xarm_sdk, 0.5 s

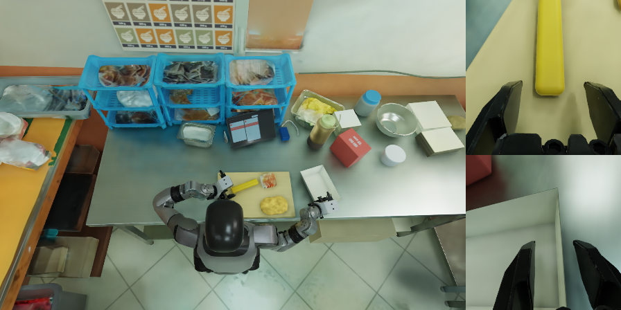R 181 -452 43, 46 -72 -52, -89 -34 -31, 32. L 226 -19 62, 29 -70 -65, -92 -39 0, 51. Camera -166 -6 1124, 47 -1 -88, 2 -100 2
right.set_servo_cartesian([181.2, -451.8, 42.9, -149.2, -52.6, -94.4])
right.set_gripper_position(338)
left.set_servo_cartesian([225.9, -18.8, 61.5, 179.7, -49.5, -66.8])
left.set_gripper_position(531)

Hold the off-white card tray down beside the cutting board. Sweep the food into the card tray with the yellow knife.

right.set_servo_cartesian([181.0, -453.9, 34.1, -150.2, -52.6, -94.6])
right.set_gripper_position(330)
left.set_servo_cartesian([233.4, -30.3, 47.7, 180.1, -49.4, -66.8])
left.set_gripper_position(520)
